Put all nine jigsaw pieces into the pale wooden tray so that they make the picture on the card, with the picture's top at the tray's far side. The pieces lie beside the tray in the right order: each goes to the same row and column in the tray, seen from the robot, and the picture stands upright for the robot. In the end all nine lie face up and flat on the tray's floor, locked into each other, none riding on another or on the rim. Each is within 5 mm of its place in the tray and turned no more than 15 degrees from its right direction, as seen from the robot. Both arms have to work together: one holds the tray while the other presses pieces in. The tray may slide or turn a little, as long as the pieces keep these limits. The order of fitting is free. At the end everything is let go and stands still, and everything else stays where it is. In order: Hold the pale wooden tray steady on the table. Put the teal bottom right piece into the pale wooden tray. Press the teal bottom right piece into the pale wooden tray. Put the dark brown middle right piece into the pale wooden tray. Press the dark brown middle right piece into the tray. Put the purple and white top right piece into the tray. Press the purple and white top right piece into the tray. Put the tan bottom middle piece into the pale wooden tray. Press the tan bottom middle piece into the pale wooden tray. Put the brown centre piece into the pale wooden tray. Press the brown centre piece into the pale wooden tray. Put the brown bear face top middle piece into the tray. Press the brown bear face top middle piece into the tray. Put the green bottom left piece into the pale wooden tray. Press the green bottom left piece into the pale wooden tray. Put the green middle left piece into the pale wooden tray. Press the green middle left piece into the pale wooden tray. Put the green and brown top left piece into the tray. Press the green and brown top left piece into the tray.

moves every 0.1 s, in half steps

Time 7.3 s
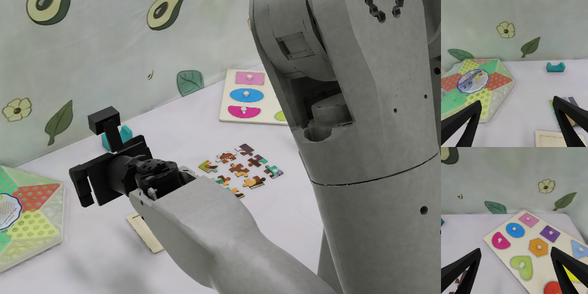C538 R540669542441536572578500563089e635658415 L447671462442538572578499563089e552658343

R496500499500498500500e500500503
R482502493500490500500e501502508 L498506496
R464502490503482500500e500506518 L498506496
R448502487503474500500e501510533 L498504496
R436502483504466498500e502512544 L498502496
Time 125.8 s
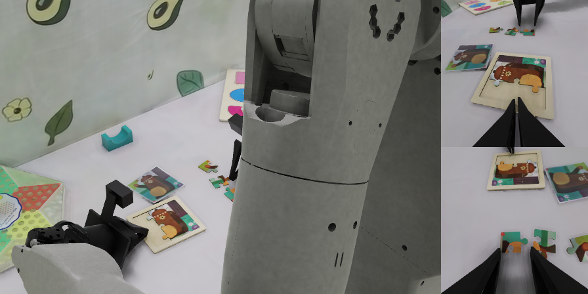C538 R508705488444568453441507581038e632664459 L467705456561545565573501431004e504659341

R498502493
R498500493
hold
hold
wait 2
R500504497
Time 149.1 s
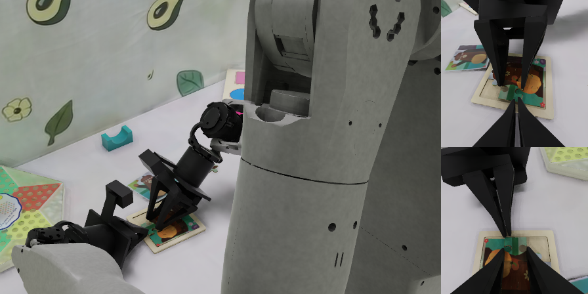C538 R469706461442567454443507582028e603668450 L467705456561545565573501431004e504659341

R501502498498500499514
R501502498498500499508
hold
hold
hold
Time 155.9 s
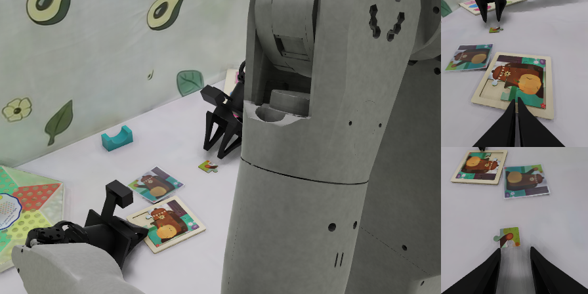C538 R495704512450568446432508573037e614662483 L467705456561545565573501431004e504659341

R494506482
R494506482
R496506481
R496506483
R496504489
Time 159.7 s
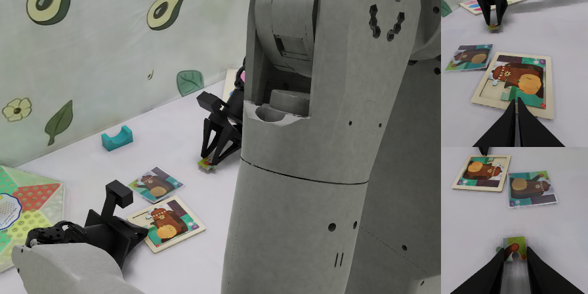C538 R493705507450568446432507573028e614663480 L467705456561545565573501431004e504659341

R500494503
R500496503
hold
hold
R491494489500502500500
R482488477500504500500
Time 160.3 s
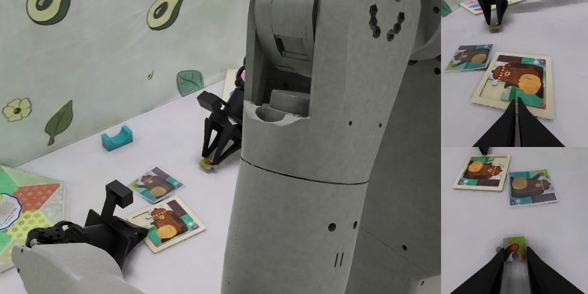C538 R494704507450568447433508574028e614663480 L467705456561545565573501431004e504659341

R466484456500508500500
R452488436499510502500
R465494442
R466498445499504502500
R459498450500510500500
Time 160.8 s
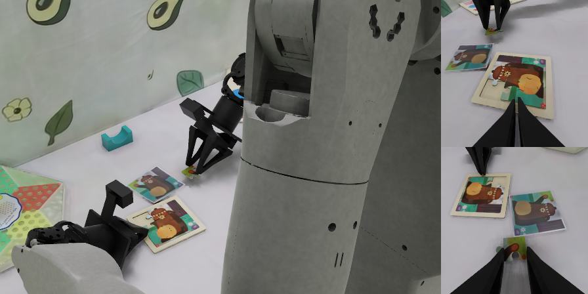C538 R485702496447569451438508578028e610665473 L467705456561545565573501431004e504659341

R453494447500510503500
R447494432497508503500
R448498428497508500500
R451498437499510502500
R454498443499510502500
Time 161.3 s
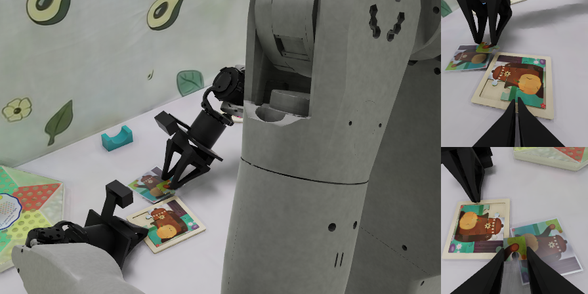C538 R475702485443568455444508583028e605667465 L467705456561545565573501431004e504659341

R459502447499508502500
R463504451499506502500
R479502469
R485506477
R486510480500504500500
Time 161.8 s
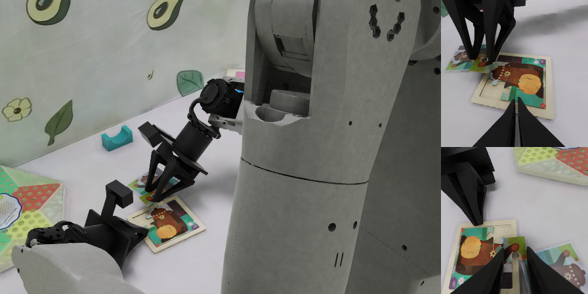C538 R467702476440568458448508585028e600667457 L467705456561545565573501431004e504659341

R486512480
R488506477
R492506478
R496508483
R497506485
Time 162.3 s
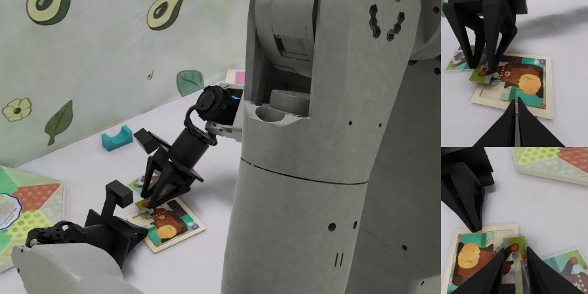C538 R466703473439568458450508586028e599668455 L467705456561545565573501431004e504659341

R497506482
R497506482
R497506482
R497508482
R498504487
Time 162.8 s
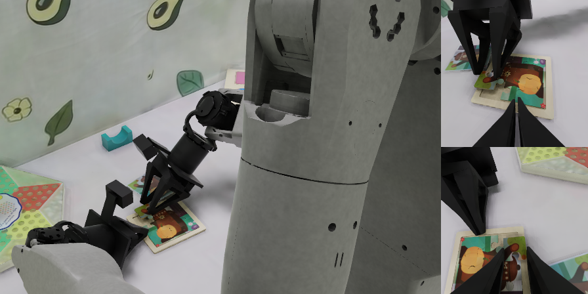C538 R465704470440568458449508586028e599668454 L467705456561545565573501431004e504659341

R498502493
R497500495
R498500493
R497502495
R498502496
R498500496
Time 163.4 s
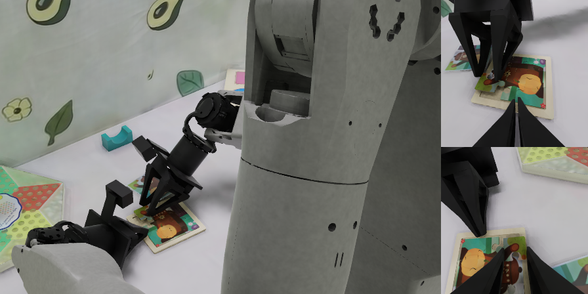C538 R465705470439568458450508586028e599668453 L467705456561545565573501431004e504659341

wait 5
R500500503
R498498506
R497500503
R499502502
R501504496
R502506491
R503506490
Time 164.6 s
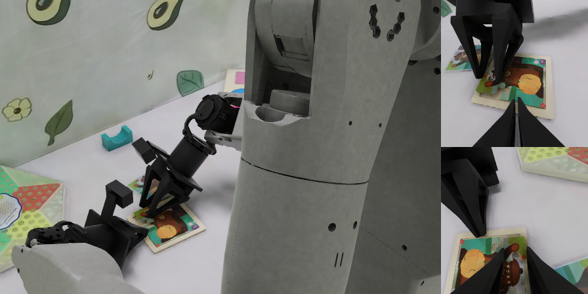C538 R465706469439568458450508586028e599668452 L467705456561545565573501431004e504659341

R502506488
R500502494
hold
R500500500500500500514
R500500500500500500507
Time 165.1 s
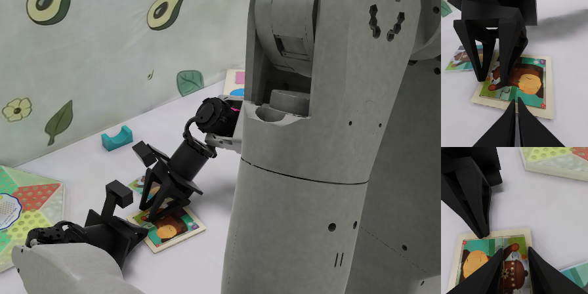C538 R465706468439568458450508586035e600668452 L467705456561545565573501431004e504659341

hold
hold
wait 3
R498490499
R496478499
R484482494e490498512
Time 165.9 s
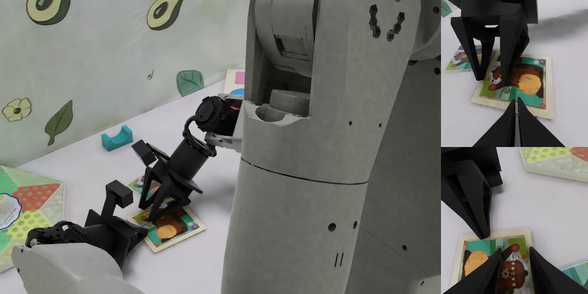C538 R465705467440568458450508586036e599668452 L467705456561545565573501431004e504659341

R474488491e481498513
R481498495500500500470
R497506500500502500470
R507516504500500500484
R511526509
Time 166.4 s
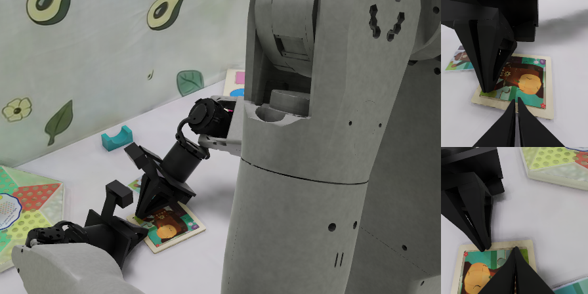C538 R462705465440568458449507586000e598668452 L467705456561545565573501431004e504659341

R513522506498500499506
R516512506498502499505
R512510510500502497505
R508510515
R501512514
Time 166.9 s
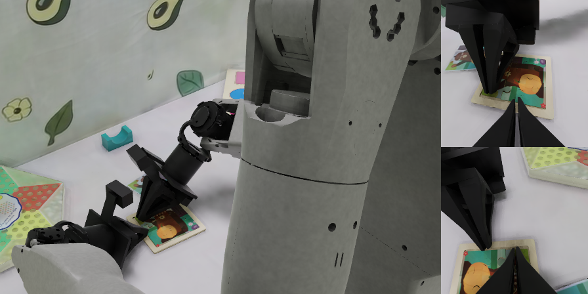C538 R463706465439567457449508586002e598668452 L467705456561545565573501431004e504659341

R497510513
R499512507e498500514
R502512501e504500511
R510512501
R517510499
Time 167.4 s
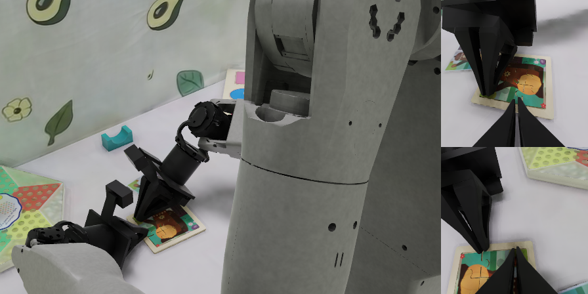C538 R462706465439567458449508586002e598668453 L467705456561545565573501431004e504659341

R520508504
R521508510
R509510511
R499510510
R496502507
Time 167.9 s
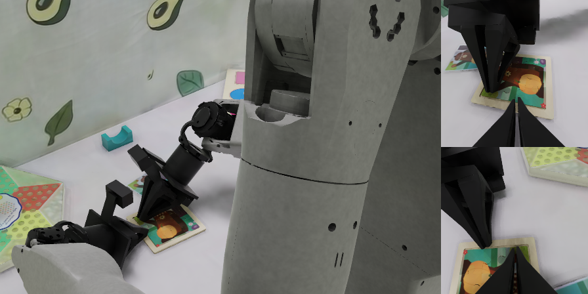C538 R463706465439567458449508586002e599668453 L467705456561545565573501431004e504659341

R498498506
R500486513
R500472518
R500478516
R498486512
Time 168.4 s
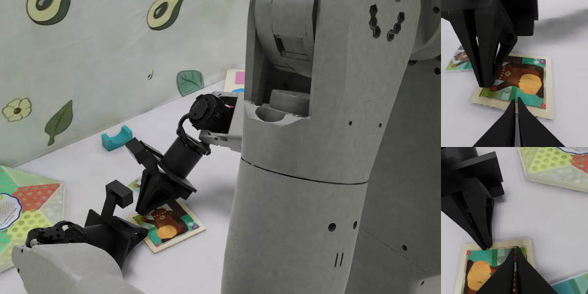C538 R463703466439567458450508586002e598668454 L467705456561545565573501431004e504659341

R502498510
R504502508
R503502505
R500498503
R499498502
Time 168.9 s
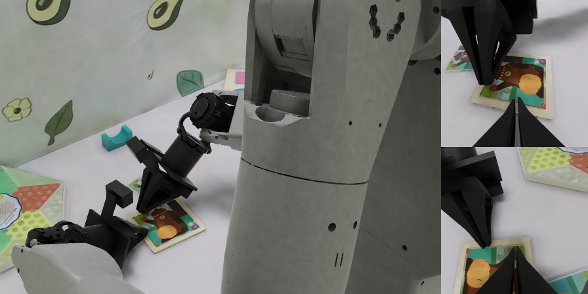C538 R463703467440568458450508586002e599668455 L467705456561545565573501431004e504659341

hold
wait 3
R503490503500500500536 L500488500
R506482505500500500536 L499476502
R523474517500500500523 L493466505
R536470525500500500505 L489458507
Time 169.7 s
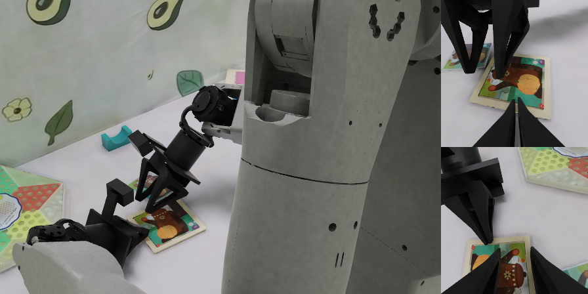C538 R465699468440568458449509586038e600668457 L467704456561547564573499432004e504659340

R544474537 L485456508506498500536
R546482536 L488460508506498500536
R540488524 L494466508504498498522
R528492513 L498472506e489494491
R522494511e515500492 L492474504504498498500e488492490
